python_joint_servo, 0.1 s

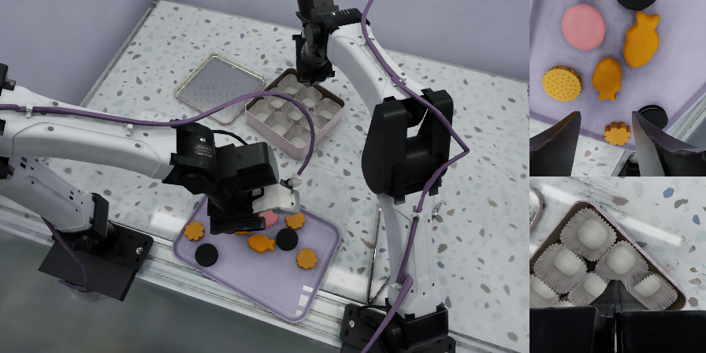R joints 34 137 127 -48 8 11, 472 1 96, 50 19 -84, 35 -94 0, 0. L joints -65 86 52 -41 1 7, 113 57 66, 10 -26 -96, -95 -32 -1, 54. Camera -94 -78 718, 43 14 -89, 31 -95 0
right.servo_j([0.590, 2.391, 2.209, -0.833, 0.140, 0.186])
right.gripper.move(0.000)
left.servo_j([-1.130, 1.500, 0.916, -0.714, 0.021, 0.115])
left.gripper.move(0.054)

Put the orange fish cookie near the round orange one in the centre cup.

right.servo_j([0.578, 2.396, 2.231, -0.847, 0.130, 0.149])
left.servo_j([-1.141, 1.514, 0.943, -0.682, 0.042, 0.143])
